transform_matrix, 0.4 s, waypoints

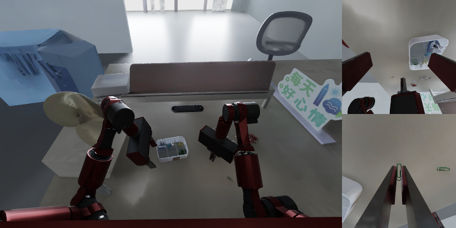R 476 -195 49, 0 0 -100, -71 -71 0, 7. L 448 72 127, 0 -34 -94, 100 1 0, 92. Base. Head 0 45. Camera 92 -5 717, 71 0 -71, -1 -100 -1
right matrix: 0.709 -0.706 -0.005 0.476 -0.706 -0.709 0.003 -0.195 -0.006 0.001 -1.000 0.049; gripper: 0.007
left matrix: -0.005 1.000 0.000 0.448 0.940 0.005 -0.341 0.072 -0.341 -0.002 -0.940 0.127; gripper: 0.092
base: 0.000 0.000 0.000
head: 0.000 0.780

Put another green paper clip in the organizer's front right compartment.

right matrix: 0.933 -0.361 0.001 0.508 -0.361 -0.933 0.020 -0.112 -0.006 -0.019 -1.000 0.062; gripper: 0.002
left matrix: -0.007 1.000 0.001 0.448 0.940 0.006 -0.341 0.072 -0.341 -0.002 -0.940 0.127; gripper: 0.091
